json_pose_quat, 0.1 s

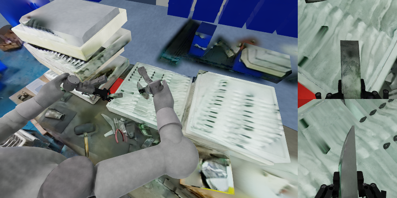R 554 -363 185, 55 36 -75, 54 -84 -1, 25. L 499 -147 172, 15 -68 -72, -97 -23 0, 21. Camera 30 -406 888, 53 0 -85, 1 -100 1
{"right": {"position": [0.554, -0.363, 0.185], "rotation": [0.101, -0.900, -0.261, -0.336], "gripper": 0.025}, "left": {"position": [0.499, -0.147, 0.172], "rotation": [0.234, 0.727, -0.577, 0.291], "gripper": 0.021}}

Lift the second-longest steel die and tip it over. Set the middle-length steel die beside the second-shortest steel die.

{"right": {"position": [0.555, -0.363, 0.186], "rotation": [0.101, -0.898, -0.260, -0.339], "gripper": 0.000}, "left": {"gripper": 0.000}}
